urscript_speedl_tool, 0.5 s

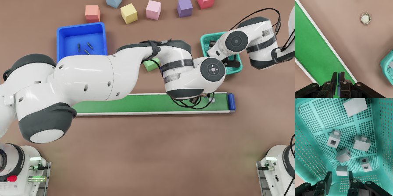R 337 994 623, 16 85 50, -98 9 15, 33. L 199 943 363, 9 98 18, 54 -20 82, 8. Camera 1038, -2 94 34, 100 2 0

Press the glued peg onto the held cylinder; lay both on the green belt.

speedl(in_tool([0.000, 0.000, -0.001, 0.00, 0.00, 0.00]), a=5) # right
rq_move(158) # right
speedl(in_tool([-0.073, -0.030, 0.035, -0.05, 0.04, -0.25]), a=5) # left
rq_move(255) # left
